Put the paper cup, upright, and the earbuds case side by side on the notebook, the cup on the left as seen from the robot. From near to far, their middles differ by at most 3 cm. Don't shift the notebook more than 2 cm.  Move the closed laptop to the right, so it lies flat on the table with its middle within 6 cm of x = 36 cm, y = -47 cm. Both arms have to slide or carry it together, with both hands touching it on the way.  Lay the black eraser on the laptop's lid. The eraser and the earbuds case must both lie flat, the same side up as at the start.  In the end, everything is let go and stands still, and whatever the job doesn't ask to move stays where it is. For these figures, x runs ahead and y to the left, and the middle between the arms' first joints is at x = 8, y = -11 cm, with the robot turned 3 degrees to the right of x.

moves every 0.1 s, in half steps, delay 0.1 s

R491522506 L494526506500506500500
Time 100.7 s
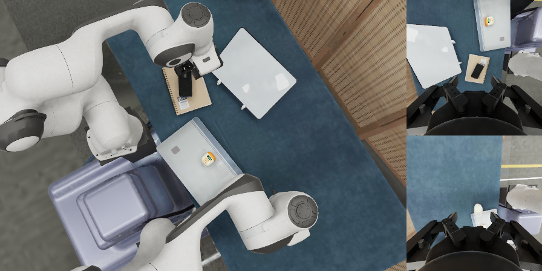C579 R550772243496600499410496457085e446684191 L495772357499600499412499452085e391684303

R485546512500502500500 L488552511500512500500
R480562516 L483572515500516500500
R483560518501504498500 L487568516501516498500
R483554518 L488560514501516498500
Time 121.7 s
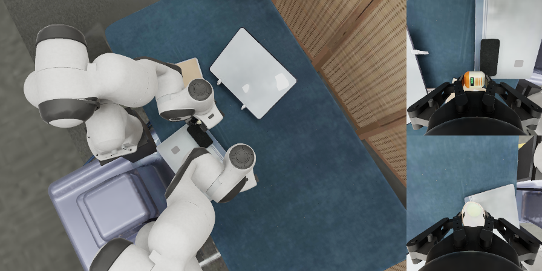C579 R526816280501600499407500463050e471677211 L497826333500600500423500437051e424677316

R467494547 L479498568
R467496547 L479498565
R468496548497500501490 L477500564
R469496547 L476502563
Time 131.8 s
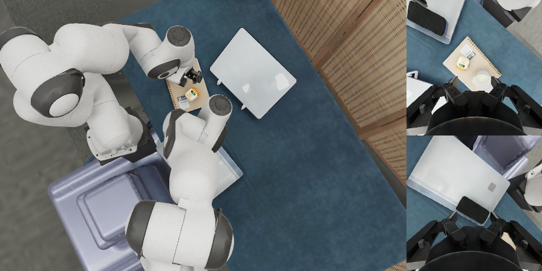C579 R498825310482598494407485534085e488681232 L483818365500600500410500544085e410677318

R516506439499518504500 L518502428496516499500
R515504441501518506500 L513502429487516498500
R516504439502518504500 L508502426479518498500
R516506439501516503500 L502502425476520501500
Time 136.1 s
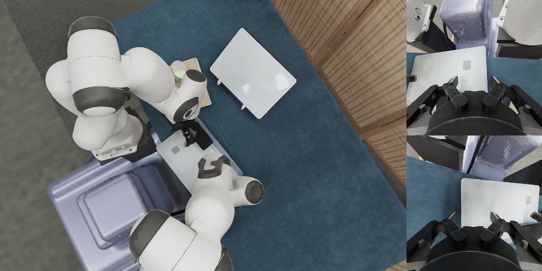C579 R512839263470595509440474576085e489679223 L477838310480587455440525576085e441679322

R495506511 L508506491
R491502513 L510504488
R490502515 L513502484
R489502517 L514500485
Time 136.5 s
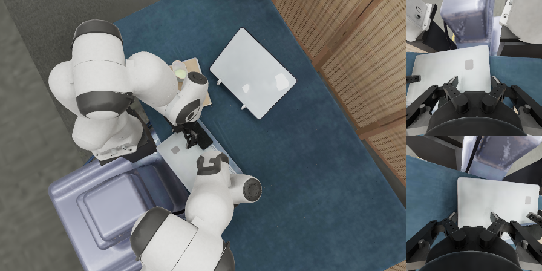C579 R511840265471595509440474576085e489679224 L478839309480587455440525576085e443679320

R483502522 L519498479
R479502529 L526496472
R479496529 L526490472
R477492531 L527484470
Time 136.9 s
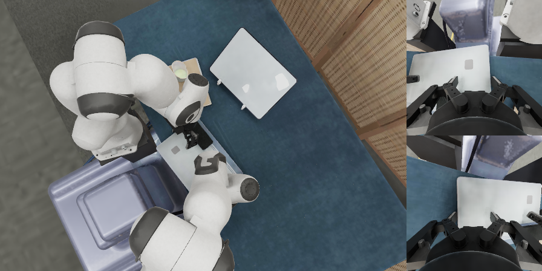C579 R511840265473596509440476576085e489679224 L478840309479588457439523576085e443679320

R477482531501498506500 L527474470
R479474529 L526468472495500497500
R486472522501498506500 L533466464493498496500
R491476513501498506500 L542468458493498496500
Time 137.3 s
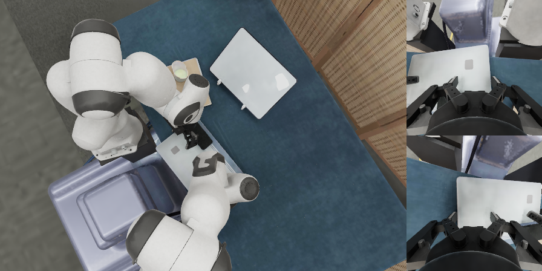C579 R511839265473596509440476577085e487679223 L478838308479588457440522577085e441679320

R507486497501498506500 L556476441494500498500
R519488486501498506500 L567482427
R530490476502498504500 L575484418494500498500
R530490476502496504500 L575484415495498497500
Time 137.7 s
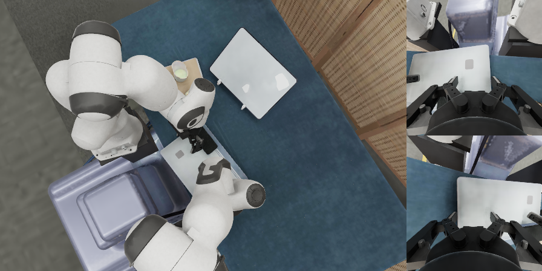C579 R518837258473596509441476577085e487678219 L485837301478588457440523577085e442679318

R530492476501496506500 L575482415493498496500
R528492475501498506500 L575482415493498496500
R529492474501498506500 L578484415494498498500
R529494471501496506500 L578484415494500498500
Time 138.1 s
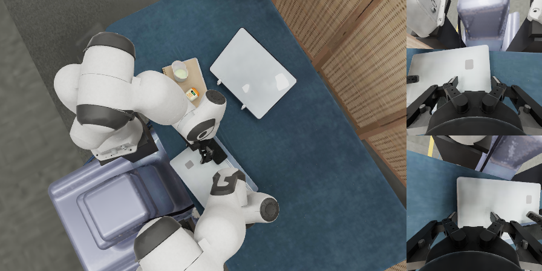C579 R528837248474596509440476577085e490678216 L495837291479588457440523577085e448681312

R529494471500496507500 L576482413494500498500
R530496472500498507500 L576482413493498496500
R528496473500498507500 L574482412493498496500
R526498472500498507500 L574482412492498497500
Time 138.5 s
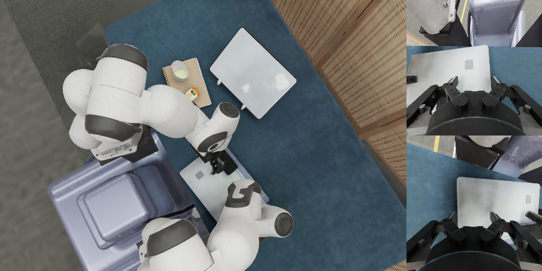C579 R536836239473596509440476576085e493678214 L503837282479588457440523577085e453684308

R527496470501498506500 L576482413494498498500
R527496470501496506500 L577482412495498497500
R524498470500496507500 L574482412495498497500
R523498472500498507500 L571482413494498498500
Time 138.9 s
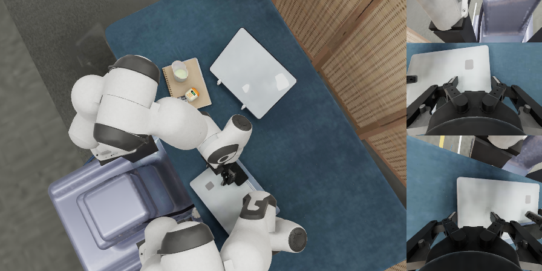C579 R547836227473596509440476576085e498679212 L514837270479588457440523577085e458687302

R526500472500498507500 L575480415492498497500
R524498470500498507500 L573482414495498497500
R523498472502498508500 L571482413495498497500
R525498473503498507500 L570484415495500497500
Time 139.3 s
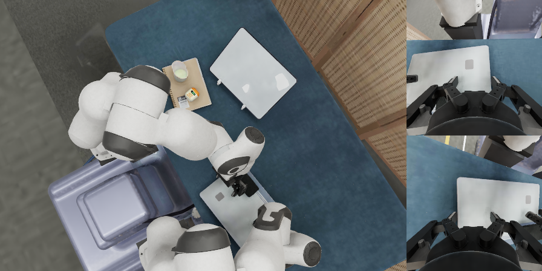C579 R557836217473596509440477577085e504681210 L524837260479588457440522577085e463691298

R523498472503498507500 L572482416493498496500
R523500472500498507500 L572482416495498497500
R521500475502498508500 L567482417494498498500
R520500480502498508500 L565482419494498498500
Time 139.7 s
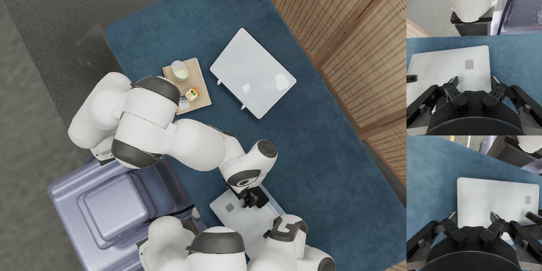C579 R566836206474596508440477576085e509683209 L533837250478588458440522577085e467695294

R503500499503498507500 L548482441493498496500
R493500510503498507500 L537484450495498497500
R486504515503498507500 L531486456495498497500
R486508515503498507500 L532490454493498496500
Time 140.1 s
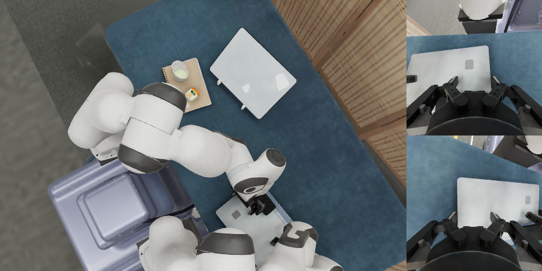C579 R570836202474596508439477576085e512685208 L537837246478588457440522577085e470698292

R483512518503500507500 L527494458493498496500
R477514528504500508500 L520496465493498496500
R479512529503500507500 L521494468493498496500
R480510527503498507500 L523494469493498496500
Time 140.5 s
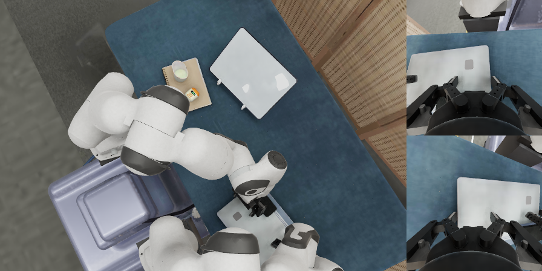C579 R571839201473596508440477576085e515686208 L538839244478588458440522577085e471700291

R479508525503498507500 L521496468493498496500
R485504516503500507500 L516494475493498496500
R490502512503500507500 L512496482493498496500
R490500512503500507500 L511496483495498497500
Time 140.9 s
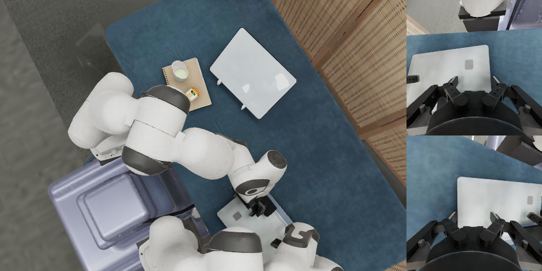C579 R571840201473596508440477576085e516687208 L538839245478587457440523577085e472700291

R493498507504500505500 L506498487
R496498502 L504498491
R501496498 L501498496
R504498493 L496498499
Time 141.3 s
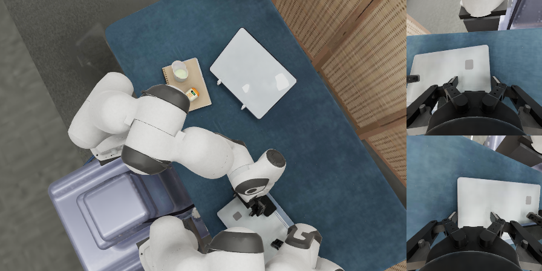C579 R571840201471595510440474576085e517687208 L538839245479587456440524576085e471699292

R509500489 L492498504
R508502488 L492500504
R503502492 L496502502
hold
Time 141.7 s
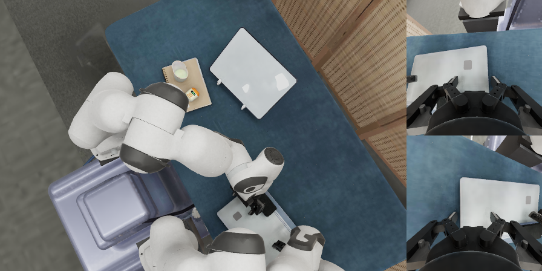C579 R572840199471595510440473576085e518687208 L537839246480587455440525576085e471699292

L498502496
hold
hold
hold
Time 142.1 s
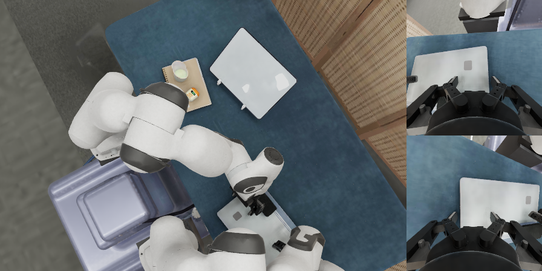C579 R572840199470595510440474576085e517687208 L537839245480587455440525576085e470698293

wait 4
R506474494 L497472508
R512448489 L493446514
R517426485 L489426521
R514428485 L485428523
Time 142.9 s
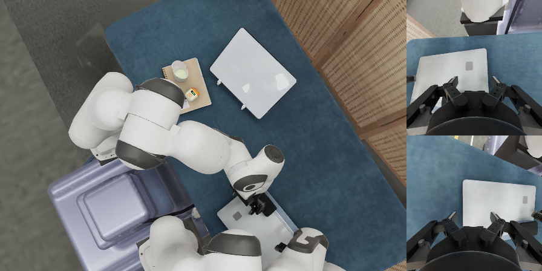C579 R574833198471595510440474576085e514685207 L537832247480587454440526575085e468695295

R513438487 L486438522
R515438488 L487436520
R508460491 L491458513
R501486496 L493486507
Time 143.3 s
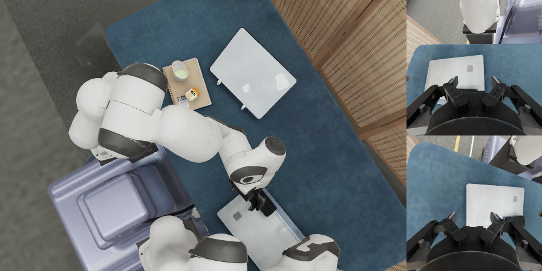C579 R577820195471595510440474576085e507682205 L535819250480587454440526575085e460689300

R496508499 L494508501
R499504502 L498504499
R502498501
hold
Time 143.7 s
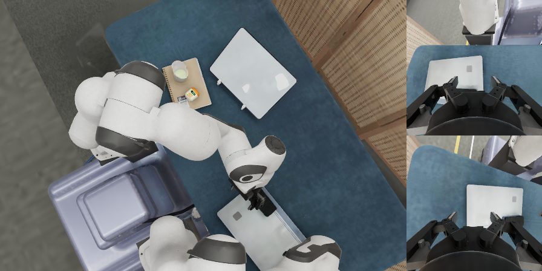C579 R577820195471595509440474576085e506682205 L535819251480587455440526576085e459688301

hold
hold
hold
hold
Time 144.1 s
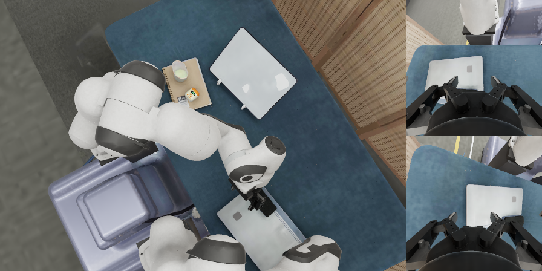C579 R577820195470595510440474576085e506682205 L535819251480587455440525576085e459688301

hold
hold
hold
hold
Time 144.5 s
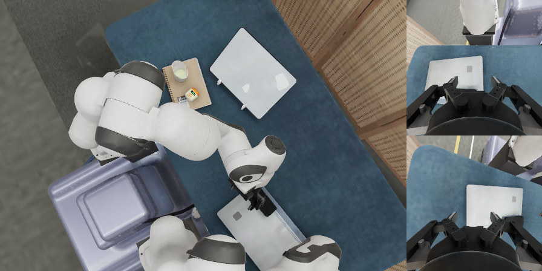C579 R577820195470595510440474576085e506682205 L535819251480587455440525576085e459688301

hold
hold
hold
hold
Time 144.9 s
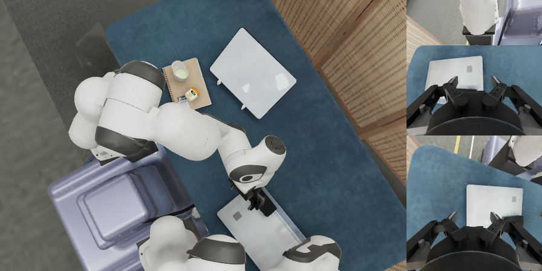C579 R577820195470595510440474576085e506682205 L535819251480587455440525576085e459688301

done
